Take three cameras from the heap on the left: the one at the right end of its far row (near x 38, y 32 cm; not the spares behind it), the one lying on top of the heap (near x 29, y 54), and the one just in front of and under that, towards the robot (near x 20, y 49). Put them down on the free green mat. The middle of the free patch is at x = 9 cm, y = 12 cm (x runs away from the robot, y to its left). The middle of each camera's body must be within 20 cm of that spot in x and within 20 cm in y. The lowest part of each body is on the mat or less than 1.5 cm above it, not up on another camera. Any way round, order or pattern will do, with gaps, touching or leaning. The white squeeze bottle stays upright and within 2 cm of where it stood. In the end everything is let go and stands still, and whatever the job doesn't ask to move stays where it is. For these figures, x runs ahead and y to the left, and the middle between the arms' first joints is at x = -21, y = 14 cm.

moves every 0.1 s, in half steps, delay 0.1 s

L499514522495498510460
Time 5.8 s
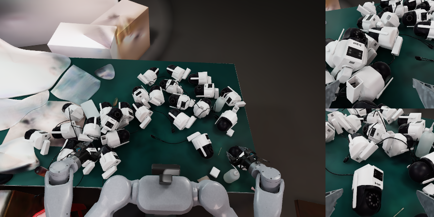C559 R602759337469556577593500537082e593732216 L407760341535556575591499458083e406720222

L498530545491496518460
L505550572486498528468
L505566589481496538487
L508578599479496543500
L506586599477496546500
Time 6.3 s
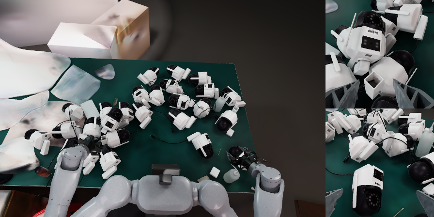C559 R602759337469556577593500537082e593732216 L404774360509573568591521465037e394719239

L503588590476496542500
L503584583479496539500
L500566563485496530500
L503552541487498523500
L501528521493500511500
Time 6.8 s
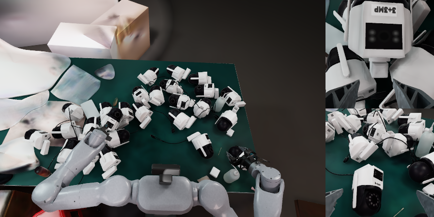C559 R602759337469556577593500537082e593732216 L402792378480581555583544465037e382719271

L504510507
hold
hold
hold
L495518510
L492534520501498502500
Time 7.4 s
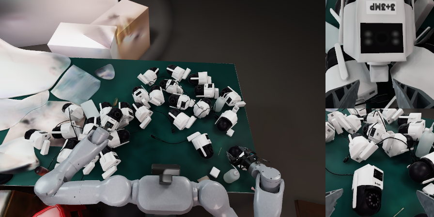C559 R602759337469556577593500537082e593732216 L402794380480581555582544464037e382719278

L490550527
L491556530
L489556531
L489552529
L491540522
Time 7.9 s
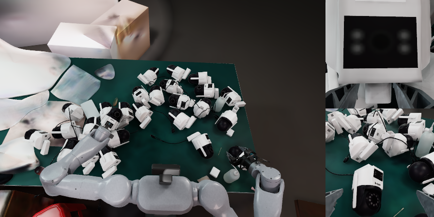C559 R602759337469556577593500537082e593732216 L399807388479581555582545465037e383719287

L493532517
L497518510
L501508502
hold
hold
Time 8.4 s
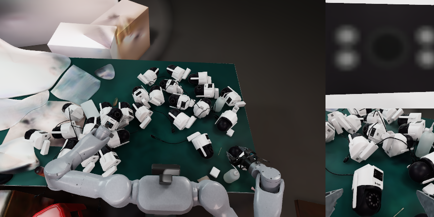C559 R602759337469556577593500537082e593732216 L398811390479581555582545465037e384720292

L502502499498500501463
L502500499498500501463
L500498500500500500471
L500500500500500500471
L500482500500500500471
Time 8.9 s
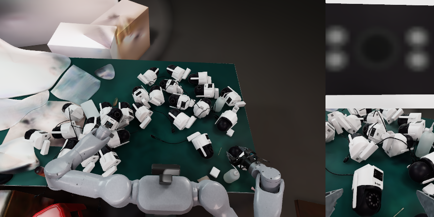C559 R602759337469556577593500537082e593732216 L398811390479581554582545464030e384720291

L500462500
L504430505500502500490
L508406510502504499490
L524392515501514497490
L539390514497520499490
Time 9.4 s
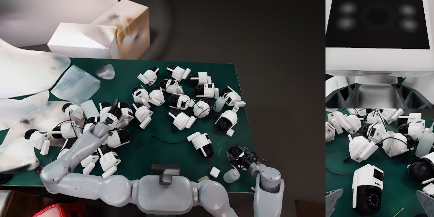C559 R602759337469556577593500537082e593732216 L401797388482584551580542458030e384718288

L564400508490530497490
L583414502485540494490
L592450471478540493490
L588476447475538496490
L581500426473534496490
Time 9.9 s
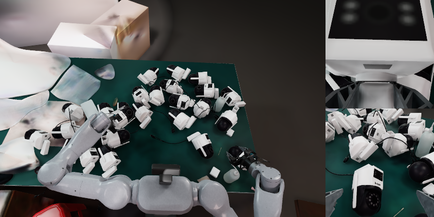C559 R602759337469556577593500537082e593732216 L421783381502593536564527428030e384713290

L577510421473532496490
L570524415473530496490
L570530415473528496490
L567536412473528496490
L567540410471532495490
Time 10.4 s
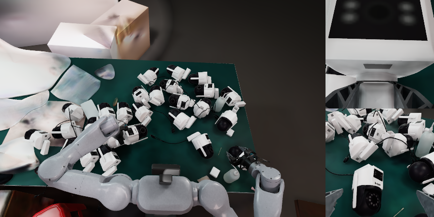C559 R602759337469556577593500537082e593732216 L439789358512599510543504410030e386709294

L562548407471534495490
L558552409471534495490
L555558406470536493490e525478555
L549562407470538491490e533480565
L537564416473534494490
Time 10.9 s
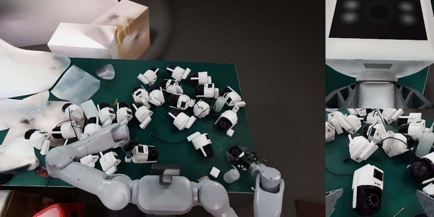C559 R602759337469556577593500537082e593732216 L454803335517596479511477403030e390707305

L532564426475530496490
L523552448482520496490
L513542468489512498490
L506522487496506499490
L504506494
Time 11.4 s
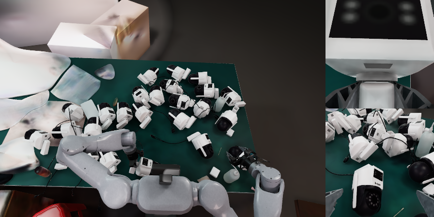C559 R602759337469556577593500537082e593732216 L459815324515592464495465407030e396708316

hold
hold
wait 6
L499514498501500497490
L499528498500500494490
L497530499
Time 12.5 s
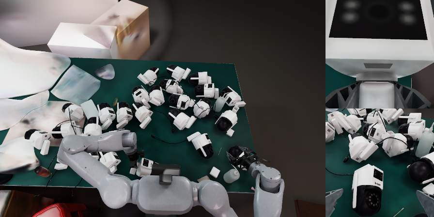C559 R602759337469556577593500537082e593732216 L460817324517592464493465407030e397709317

L496528499499498498490
L498516501
L496506501
hold
hold
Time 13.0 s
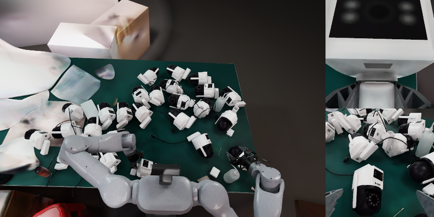C559 R602759337469556577593500537082e593732216 L459821324519591464494465407030e397711317

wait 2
L498500501500500500520
L498500501500500500520
L492478509500500500516
L489458518
L485428537
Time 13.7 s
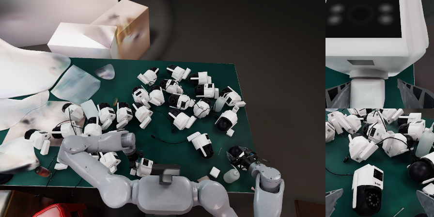C559 R602759337469556577593500537082e593732216 L458816325519591463493464407048e396710316

L479408549504496499500
L483440592513480494500
L487480623518466492500
L489508630518460490500
L493520629517458488500
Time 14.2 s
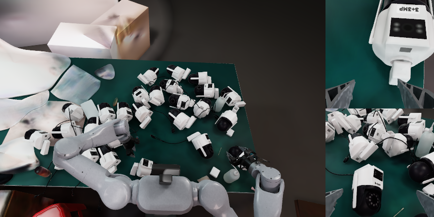C559 R602759337469556577593500537082e593732216 L455805348531592477510473404048e394707312

L490526628517458488500
L490526628517458488500
L490528628517458488500
L492528625515458489500
L492526615513462489500
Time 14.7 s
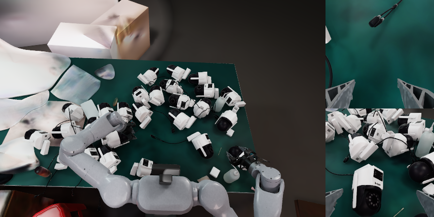C559 R602759337469556577593500537082e593732216 L454810382545589507544484412048e397713317

L494524608514466491500e519542525
L494520582510474492500e515536518
L498516556508480493500
L497510528504490499500
L500504506
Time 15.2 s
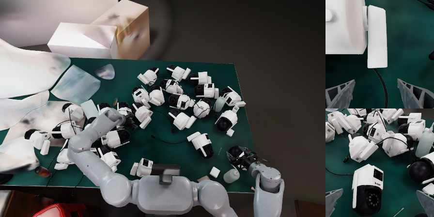C559 R602759337469556577593500537082e593732216 L453814401547585524561488422048e401720322

hold
hold
hold
L510516503
L519530506499500498500
L528546507
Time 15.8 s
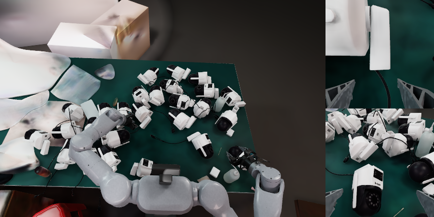C559 R602759337469556577593500537082e593732216 L455817402548584524561488421048e403722324

L529554509499500498500
L530552509
L529550509
L527546512
L527544510
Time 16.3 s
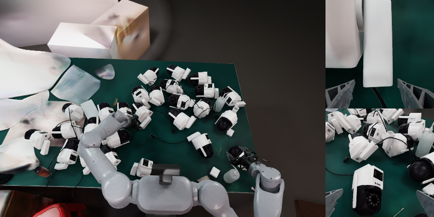C559 R602759337469556577593500537082e593732216 L462829405549584524561487421048e410729329

L520536508
L515528508
L508514504
L504506501
hold
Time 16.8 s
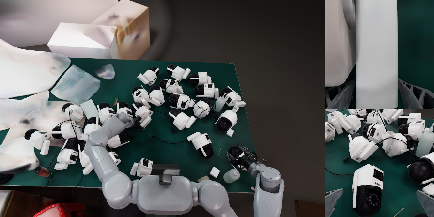C559 R602759337469556577593500537082e593732216 L465835406548584524561487421048e415733332

hold
hold
hold
L500500500501500497460
L500498500501500497460
L497500499500498500465
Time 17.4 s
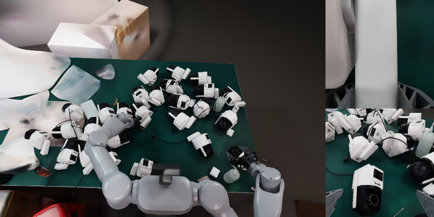C559 R602759337469556577593500537082e593732216 L465835406549584524560487421036e414733332

L497500499500498500465
L503482490500502500465
L506466481
L524452458503512503490
L539442440508520504490
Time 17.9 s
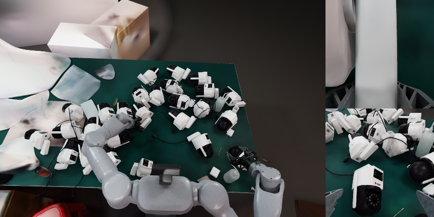C559 R602759337469556577593500537082e593732216 L467830401548585522558488420036e410729330

L557446419508528504490
L567452410510532505490
L574462405510532503490
L578468406507530502490
L585478408504522501490
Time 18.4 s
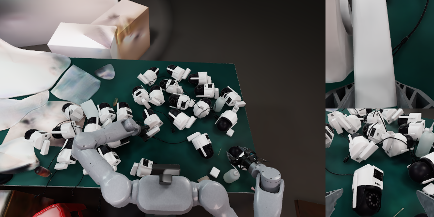C559 R602759337469556577593500537082e593732216 L482821378549586514536495407036e404722326

L593484412506514498490
L600492415502506493490
L607498417497500491490
L608504421495498491490
L613504422495498491490
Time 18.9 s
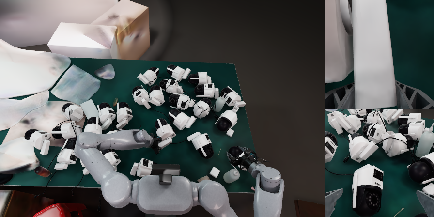C559 R602759337469556577593500537082e593732216 L506821357552585513534494406036e409727328

L607506430494500494490e551554525
L601506436492502494490e557554525
L573514459494500496490
L545522476
L521514495
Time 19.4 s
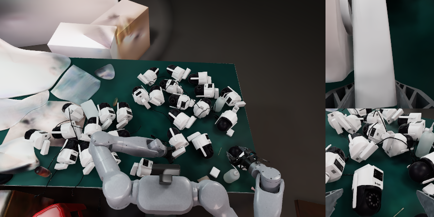C559 R602759337469556577593500537082e593732216 L525826344553584509534488407036e419736334

L510500499
L505494503
L504494505
L506494504
L505494503
L503496503
L503496501
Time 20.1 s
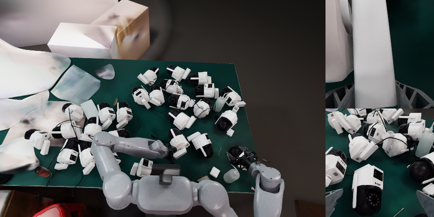C559 R602759337469556577593500537082e593732216 L526826344554584509534488407036e421738334

L501498502
L503498501
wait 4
L500512500
L500524500
L497530497
L496526495
L499516496
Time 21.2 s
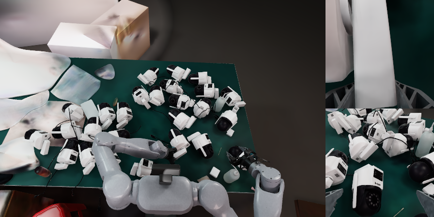C559 R602759337469556577593500537082e593732216 L526830344554583510534488407036e421740334

L499508496
L499504498
hold
L499502496
L499502496
L499502496
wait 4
L500500500500500500516
L498500501500500500516
L485480499500500500513
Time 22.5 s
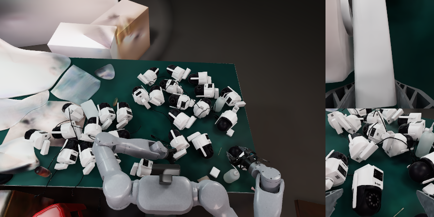C559 R602759337469556577593500537082e593732216 L526830344554583509534488407049e420739333

L472460497
L445434500499494503500
L425418502499490503500
L400434523499470509500
L380458538496454514500
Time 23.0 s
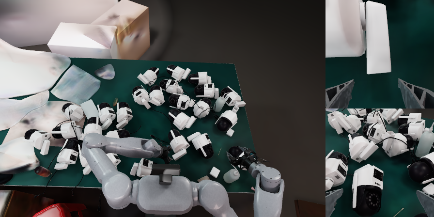C559 R602759337469556577593500537082e593732216 L511816345550586513544488411050e408731326

L374470540497450516500
L373472543497448516500
L374472540497448516500
L371472544499446515500
L372472541499446515500
